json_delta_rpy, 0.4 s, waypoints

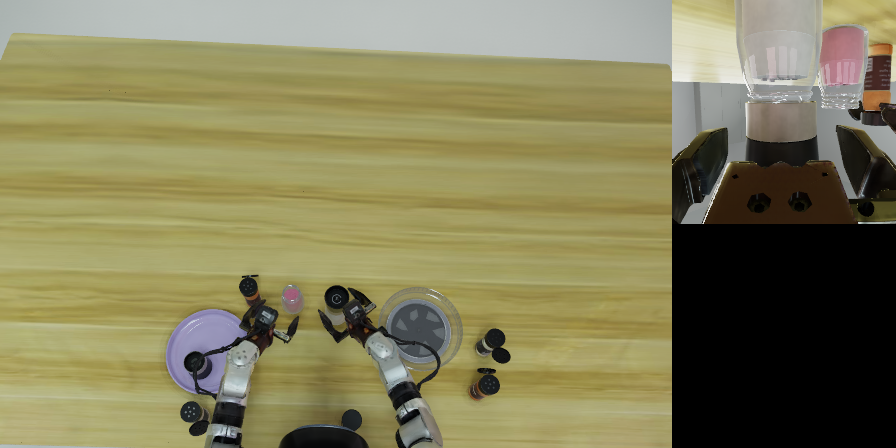R 376 -6 99, 72 62 -31, -65 76 1, 78. L 351 119 89, 80 -36 -48, 40 92 -1, 78. Camera 21 -2 1218, 44 0 -90, 5 -100 2

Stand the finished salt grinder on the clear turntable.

{"right": {"position": {"x": 0.6, "y": -1.9, "z": -29.9}, "rotation": {"roll": -2.7, "pitch": 2.3, "yaw": -6.6}, "grip": 0.99}, "left": {"position": {"x": 0.0, "y": 0.0, "z": -0.1}, "rotation": {"roll": -0.1, "pitch": 0.1, "yaw": 0.0}, "grip": 0.99}}
